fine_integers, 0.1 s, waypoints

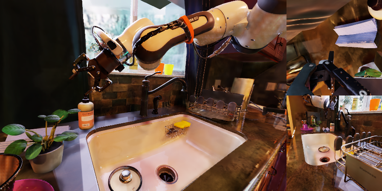R 605 576 214, 29 66 -70, -30 -63 -72, 72. Camera 119 609 281, 82 -54 -20, -54 -84 7
60482,57608,21375,-22922,5100,-2003,7183

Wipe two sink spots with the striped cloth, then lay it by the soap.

60357,57595,21704,-23008,5033,-2021,7181
